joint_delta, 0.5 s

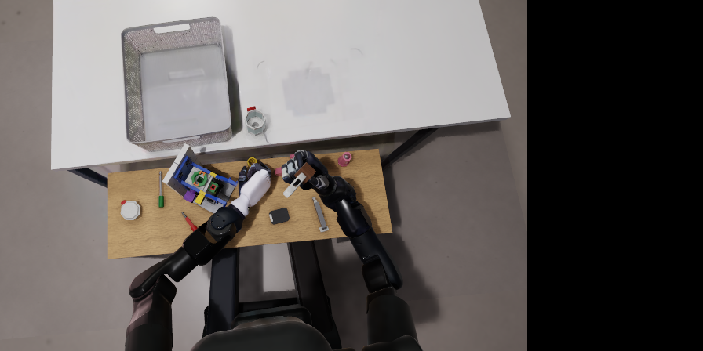R joints -23 -17 17 5 84 5 43, 373 -136 297, -20 -4 98, 86 47 19, 28, tips -55 89 160, -59 137 172, -48 91 112, -66 101 104, -85 106 97. L joints -35 13 -57 14 127 -2 -7, 483 -32 -17, 89 9 -44, 11 -99 1, 38, tips -5 91 163, -6 153 170, 13 109 112, 26 107 111, 47 108 113. Camera 208 -24 1061, 22 -3 -97, -16 -99 -1

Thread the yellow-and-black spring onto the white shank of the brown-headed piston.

R500500500500500500500472t500500500m500500500 L489485499566503531541507t500500500i500500500
